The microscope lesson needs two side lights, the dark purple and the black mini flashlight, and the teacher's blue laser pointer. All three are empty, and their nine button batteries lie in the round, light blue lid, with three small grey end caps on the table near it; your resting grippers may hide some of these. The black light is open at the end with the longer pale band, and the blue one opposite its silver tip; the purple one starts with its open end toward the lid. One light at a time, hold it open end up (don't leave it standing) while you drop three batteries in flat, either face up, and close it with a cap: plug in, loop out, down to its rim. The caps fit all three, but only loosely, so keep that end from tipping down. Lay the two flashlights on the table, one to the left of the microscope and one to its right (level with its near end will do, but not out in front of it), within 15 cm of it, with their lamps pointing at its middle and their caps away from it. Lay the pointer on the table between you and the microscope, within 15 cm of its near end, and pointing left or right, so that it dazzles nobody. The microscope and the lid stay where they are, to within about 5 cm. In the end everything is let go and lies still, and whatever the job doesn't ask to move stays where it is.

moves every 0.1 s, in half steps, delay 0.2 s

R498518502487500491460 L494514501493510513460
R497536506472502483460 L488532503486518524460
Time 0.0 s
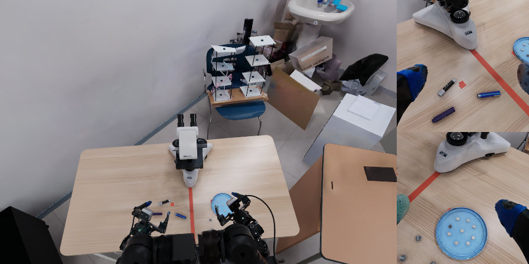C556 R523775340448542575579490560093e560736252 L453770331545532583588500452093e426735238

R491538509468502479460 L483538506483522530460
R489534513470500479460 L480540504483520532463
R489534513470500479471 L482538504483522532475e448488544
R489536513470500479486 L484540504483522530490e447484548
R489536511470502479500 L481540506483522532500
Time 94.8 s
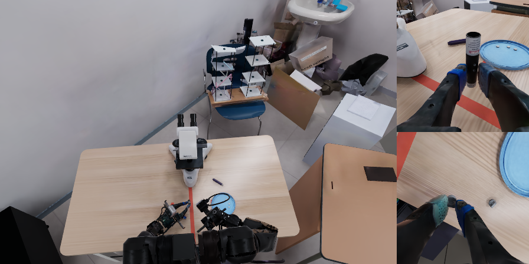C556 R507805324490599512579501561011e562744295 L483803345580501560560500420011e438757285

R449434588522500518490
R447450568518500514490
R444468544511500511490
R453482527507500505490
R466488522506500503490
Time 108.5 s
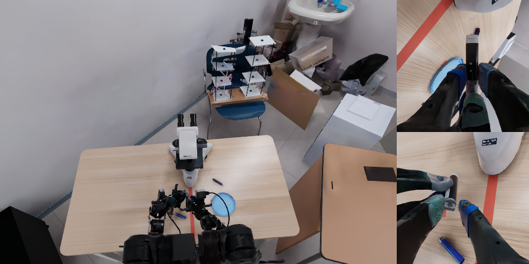C556 R482794351453551572586544526018e546754277 L479798356555561557519424563012e453759273

hold
R522490482498498496500
R542480463493496493500
R539484468495496492500
R539502492489490487500
R547518507480484478500
R561520522481482470500 L496502496501508506490
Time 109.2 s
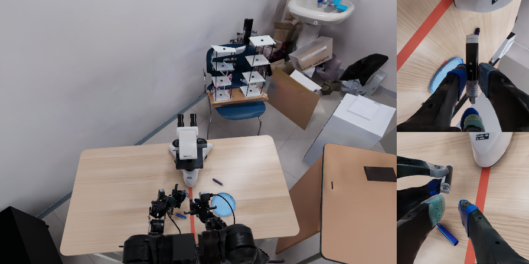C556 R487792346452556568587541527018e552751275 L479798356555561557519424563012e452759273

R559516526483482472500 L491504495499516510490
R559520522481482472500 L483506494498526516490
R561524522481484472500 L475508495498532520490
R561524522479484472500 L473510493498536520490
R558526518477482472500 L475510491498536520490
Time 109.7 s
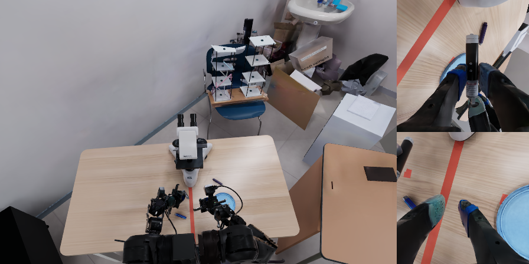C556 R500798348458577548590527535018e559747285 L478799354558565549532427560012e448759275

R560526520479482470500 L473510493498534522490e467492532
R560526518479482470500 L475510493498534522490e473490531
R562526517479482470500 L474508497498534520490
R562526519479482470500 L470510497498536520490
R562526519479482470500 L468510499500536520490
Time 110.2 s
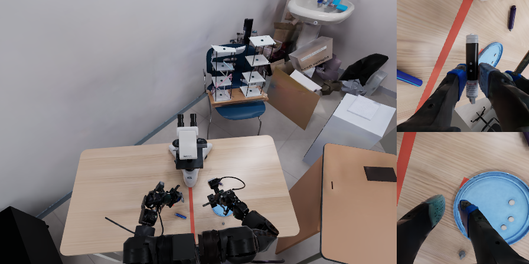C556 R513805351473593525588514546018e561744296 L473801352557576530561436547012e439757283

R560524520477484472500 L468510499498536520490
R554526516477484472500 L466510500502534522490
R552528516479482470500 L464510502506534521490
R533540510486490481500 L464512502506534521490
R519552506495498494500 L462512504506534521490
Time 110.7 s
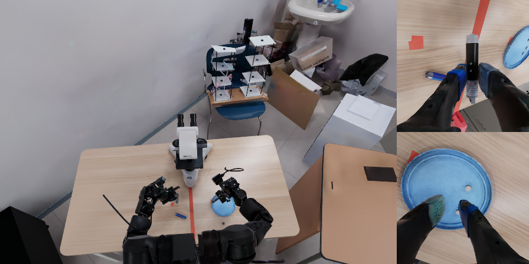C556 R528812354495600503581503559018e557742307 L467803351550585514582448524012e433753291

R510536501 L461510508508534521490
R508514497 L459512509506532521490
L459512509506532521490
L459512510506534521490e481476526
L459512512506534521490e483476528
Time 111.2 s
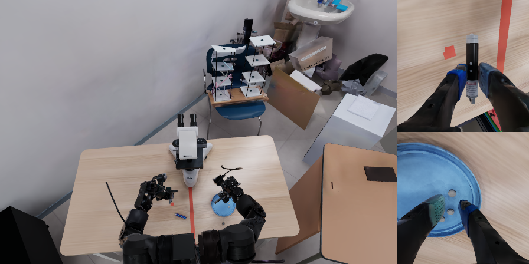C556 R531819355500600499580501561018e551743311 L459806353537593507593463495012e430750297

L460510518508534521490
L464510520512532519490
L466512522514530517490
L468512522516530516490
L468512524518532516490
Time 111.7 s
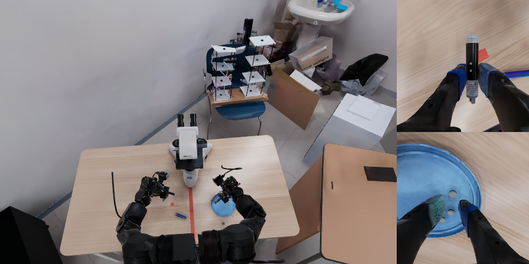C556 R531819355500600499579501561018e551743311 L452808357523597506592480465012e428746302

L473512527520532514490
L471512527518530514490
L471512529518530514490
L471512531517532512490
L477514529517532512490
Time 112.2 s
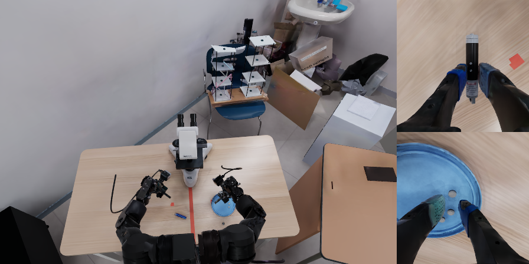C556 R531819355500600499579501561018e551743311 L446812363514597518579499439012e427744304

L479514526518530514490
L489516525517526508490
L497520526516520502490
L504522522512510497490
L510522515506502495490
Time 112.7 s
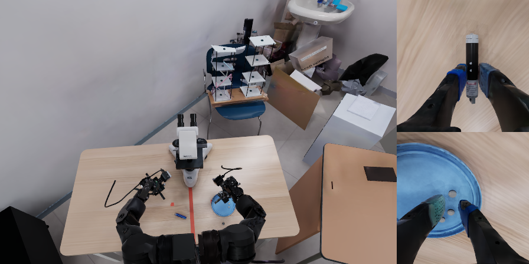C556 R531819355500600499579501561018e551743311 L442815371512594531561518423012e428742307

L511518511503500494490
L507512511504500496490
L498508504
L496508500507498491490
L498512500514500482490
